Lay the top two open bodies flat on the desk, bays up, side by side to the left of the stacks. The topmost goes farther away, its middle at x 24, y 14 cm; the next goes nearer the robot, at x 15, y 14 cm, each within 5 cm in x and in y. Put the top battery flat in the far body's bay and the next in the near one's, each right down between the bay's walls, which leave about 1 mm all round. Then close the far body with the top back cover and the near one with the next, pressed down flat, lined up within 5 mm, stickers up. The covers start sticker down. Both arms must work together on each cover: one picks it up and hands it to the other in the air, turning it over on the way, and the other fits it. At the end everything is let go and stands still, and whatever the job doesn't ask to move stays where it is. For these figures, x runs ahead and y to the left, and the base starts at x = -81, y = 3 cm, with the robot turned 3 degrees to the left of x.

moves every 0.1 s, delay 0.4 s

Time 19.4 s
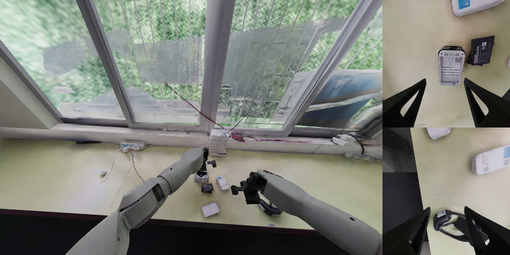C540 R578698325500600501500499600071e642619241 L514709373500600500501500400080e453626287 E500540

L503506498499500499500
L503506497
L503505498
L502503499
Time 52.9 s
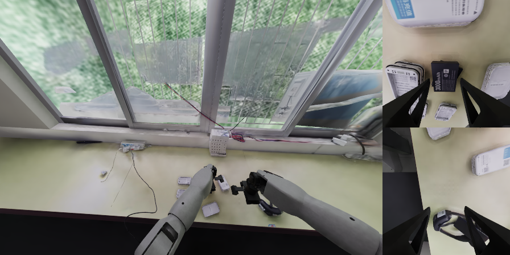C540 R578698325500600501500499600071e642619241 L525722350500600500521500402064e471645258 E500540

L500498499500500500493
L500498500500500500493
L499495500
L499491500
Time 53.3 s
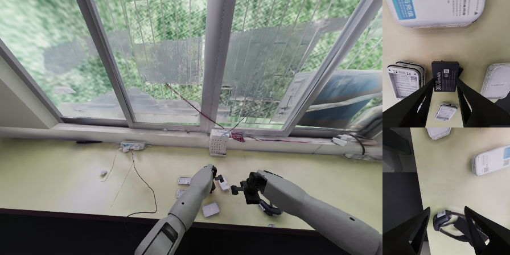C540 R578698325500600501500499600071e642619241 L525721350500600500521500402047e471646258 E500540

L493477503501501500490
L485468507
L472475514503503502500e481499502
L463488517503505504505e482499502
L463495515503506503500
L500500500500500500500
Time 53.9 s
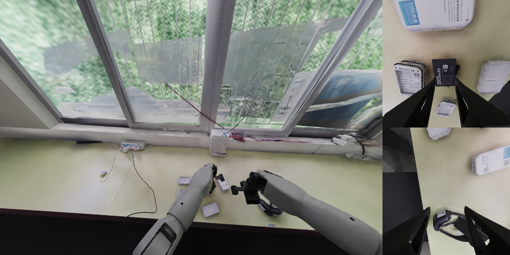C540 R578698325500600501500499600071e642619241 L525714350502600500519500402035e468646258 E500540

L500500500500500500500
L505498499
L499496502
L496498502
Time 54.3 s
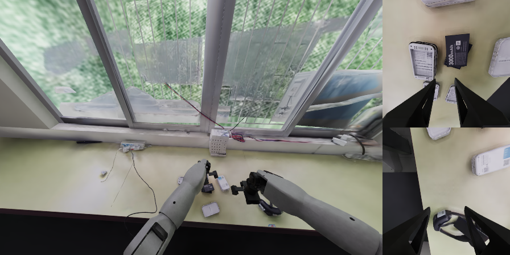C540 R578698325500600501500499600071e642619241 L512712355498600503515504401039e463646259 E500540

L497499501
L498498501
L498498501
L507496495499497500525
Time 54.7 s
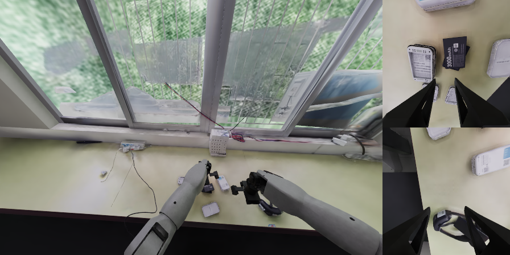C540 R578698325500600501500499600071e642619241 L515712354499600503513503401039e463646259 E500540

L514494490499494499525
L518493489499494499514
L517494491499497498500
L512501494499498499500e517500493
